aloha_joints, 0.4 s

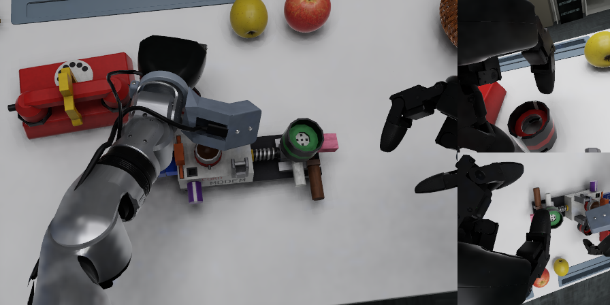R joints -7 -86 9 -18 37 11 28, 227 -170 218, -38 59 -72, 90 43 -12, 44, tips 3 56 129, 1 109 124, -41 42 60. L joints -60 17 -70 57 16 16 8, 407 58 45, 3 2 -100, -90 43 -1, 63, tips 0 -48 121, -3 -125 127, -40 -49 61. Camera 54 30 776, 34 -3 -94, -8 -100 0
[-1.045, 0.297, -1.214, 1.002, 0.286, 0.276, 0.139, 0.66, 0.000, -0.048, 0.121, -0.003, -0.125, 0.127, -0.040, -0.049, 0.061, -0.122, -1.495, 0.161, -0.314, 0.638, 0.186, 0.495, 0.46, 0.003, 0.056, 0.129, 0.001, 0.109, 0.124, -0.041, 0.042, 0.060]

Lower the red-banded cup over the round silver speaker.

[-1.040, 0.236, -1.214, 1.148, 0.284, 0.195, 0.175, 0.73, 0.001, -0.049, 0.121, -0.003, -0.124, 0.127, -0.040, -0.049, 0.061, -0.122, -1.495, 0.161, -0.314, 0.638, 0.186, 0.495, 0.52, 0.003, 0.056, 0.129, 0.001, 0.109, 0.124, -0.041, 0.042, 0.060]
